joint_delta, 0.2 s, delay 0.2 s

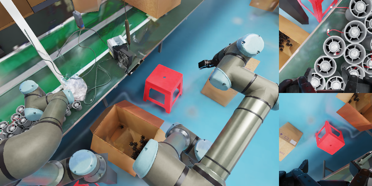R joints 45 -128 111 -96 -72 -40, 372 -366 1150, 48 -3 -88, 1 100 -3, 88. L joints 107 -94 129 -126 -91 18, 333 547 826, 0 0 -100, 0 100 0, 68. Camera -157 32 1779, 54 -3 -84, -8 -100 -1

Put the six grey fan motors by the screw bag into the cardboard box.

L501510503490498502499
